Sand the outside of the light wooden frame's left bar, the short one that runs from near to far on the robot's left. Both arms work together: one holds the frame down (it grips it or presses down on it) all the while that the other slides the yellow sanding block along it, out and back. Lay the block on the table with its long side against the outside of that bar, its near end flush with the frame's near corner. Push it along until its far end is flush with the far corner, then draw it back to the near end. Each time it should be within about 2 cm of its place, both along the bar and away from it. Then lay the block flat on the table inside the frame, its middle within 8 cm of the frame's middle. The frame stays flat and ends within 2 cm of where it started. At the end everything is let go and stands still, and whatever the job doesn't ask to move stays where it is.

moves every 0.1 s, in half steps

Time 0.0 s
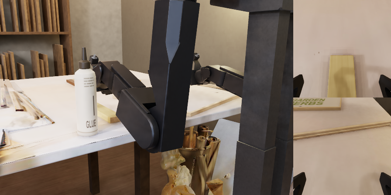C514 R546558558448535578583501556099e622558464 L453560491455561565582500557099e506558394

R525488498495514497500 L501498497
R549472496492528494500 L501498491497500499500
R556464490493536498491 L503496491495500497500
R553472488494536500491 L503494491
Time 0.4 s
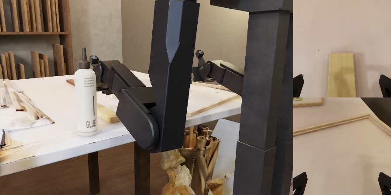C514 R556556558466543584593500538093e619559460 L453560491456563564582500557099e506558394

R558488489492536501491 L501492491497498499495
R560492490491536499500 L503494491497498497495
R561496488489536499493e487502485 L503494491
R558496489490536501495e492500496 L501494491497500499500
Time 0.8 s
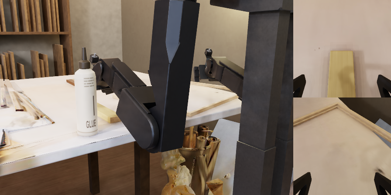C514 R569556556490550586599501511083e614560455 L454559490456565562582500557094e506558394

R556496492491534499493 L502496489
R554498492490534501500 L503496491497500499500
R556500490489536504493e482502504 L503498491497498497495
R556496496491536503495e491502518 L505500490497498497495
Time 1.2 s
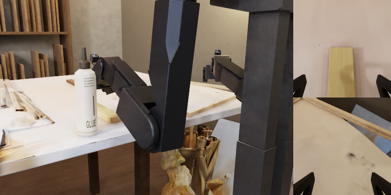C514 R582558553512559580599500484075e611560454 L455559488457567561582500557091e506558394

R555494500492534501493 L503500491497500499495
R558498502492534503500 L503502491497500499500
R563504500491538503493e494500521 L502506489497500497500
R557514493487538506495e494500521 L504506488497498497500
